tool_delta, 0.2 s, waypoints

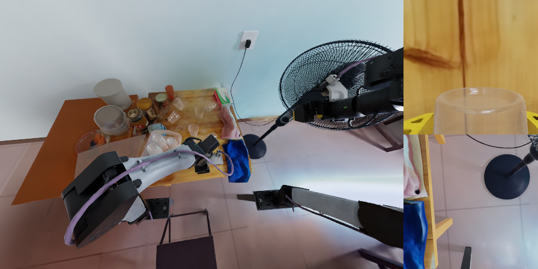R 410 330 258, -5 90 43, 100 2 8, 94. L 33 604 144, 23 97 6, 12 3 -99, 54. Camera 638, 3 89 46, 100 -3 0

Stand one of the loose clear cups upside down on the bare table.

R500500500 L492506514495498500495
